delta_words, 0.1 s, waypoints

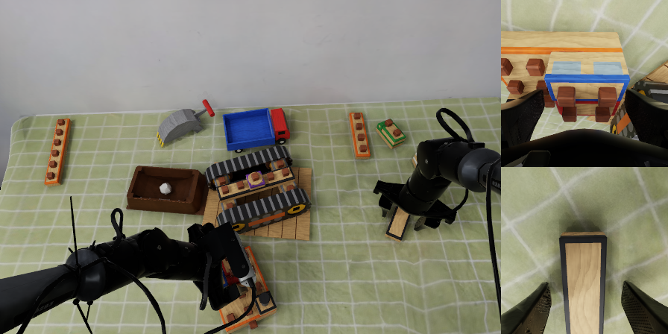R 271 694 313, 0 100 1, 88 0 -48, 58. L -70 654 204, 46 87 18, -38 0 92, 89. Camera 711, -4 84 54, 100 5 0

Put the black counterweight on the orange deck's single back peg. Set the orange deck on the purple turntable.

R up 1 tipaway 0 close 41 L right 0 tipaway 0 close 40
